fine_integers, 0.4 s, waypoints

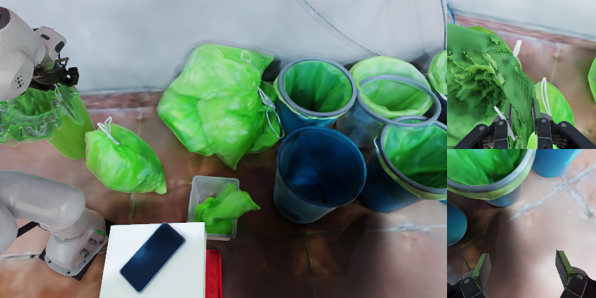R 346 -532 381, 46 0 -89, -2 -100 0, 88. L 309 614 362, 24 22 -95, 67 -74 0, 30. Camera -33 -78 1065, 44 21 -87, 42 -91 0
34582,-53241,38128,30537,-268,7352,8759,30946,61396,36225,-27857,-10722,-4579,2956

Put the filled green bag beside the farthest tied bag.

34583,-53242,38133,30537,-269,7353,8760,30261,61807,34502,-27607,-10870,-4999,1
